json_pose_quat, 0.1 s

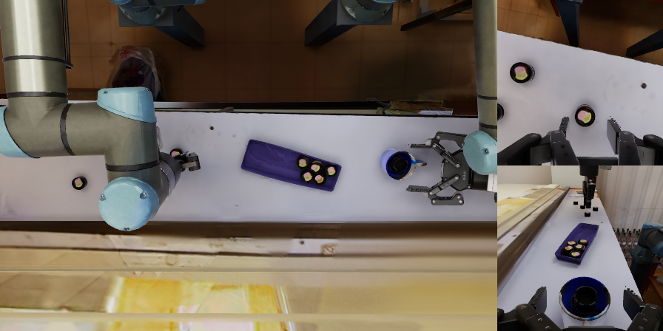R -424 -330 67, -3 88 -47, 100 4 0, 87. L -410 175 54, 0 -1 -100, 17 -98 1, 48. Camera -253 1 848, -21 1 -98, 0 -100 -1
{"right": {"position": [-0.424, -0.330, 0.067], "rotation": [0.371, -0.593, -0.618, -0.358], "gripper": 0.087}, "left": {"position": [-0.410, 0.175, 0.054], "rotation": [0.003, 0.996, 0.088, 0.002], "gripper": 0.048}}

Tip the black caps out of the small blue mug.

{"right": {"position": [-0.425, -0.323, 0.054], "rotation": [0.372, -0.593, -0.618, -0.358]}, "left": {"position": [-0.410, 0.175, 0.053], "rotation": [0.002, 0.996, 0.088, 0.003]}}
